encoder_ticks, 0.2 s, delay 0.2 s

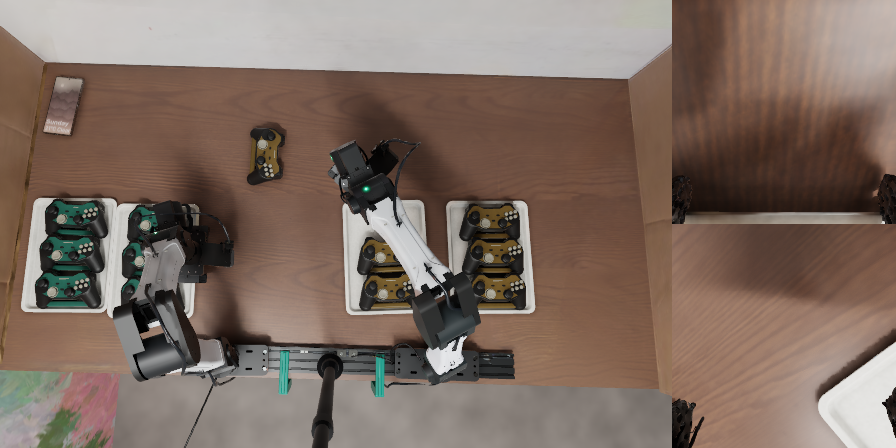R joints 30 115 93 -46 10 66, 429 -54 127, 40 1 -91, -58 -78 -26, 91. L joints 18 98 48 -40 0 108, 247 337 16, 0 2 -100, -100 -1 0, 92. Camera 142 8 1147, 17 -1 -99, 2 -100 1
2386,3355,3107,1521,2167,2797,91,2251,3168,2594,1595,2052,3276,92

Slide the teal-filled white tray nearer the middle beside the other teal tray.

2454,3419,3172,1601,2141,2738,92,2280,3177,2616,1597,2019,3316,92
